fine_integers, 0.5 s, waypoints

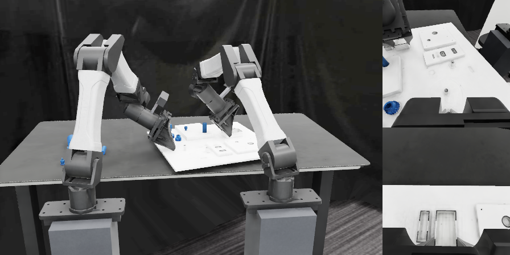R 455 -194 38, 14 -66 -74, -97 -23 2, 36. L 335 14 33, -11 -85 -52, -99 12 1, 6. Camera -843 66 496, 94 -9 -32, -10 -100 0
45461,-19369,3751,20168,-15850,7652,3557,33487,1434,3336,14876,-16665,8250,588

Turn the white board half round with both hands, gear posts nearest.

45905,-19116,4205,20534,-15498,7895,2006,33108,1068,3654,15083,-16439,8508,0
